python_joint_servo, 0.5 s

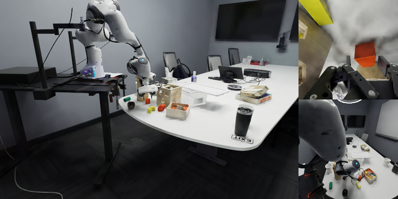R joints -59 52 29 -127 -2 161 -138, 448 -119 45, 4 43 -90, -97 -18 -13, 57. Camera 612 -1441 490, -11 94 -32, 99 11 0
arm.servo_j([-1.022, 0.902, 0.510, -2.222, -0.036, 2.809, -2.408])
arm.gripper.move(0.057)

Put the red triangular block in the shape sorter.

arm.servo_j([-1.005, 0.932, 0.490, -2.203, -0.044, 2.828, -2.413])
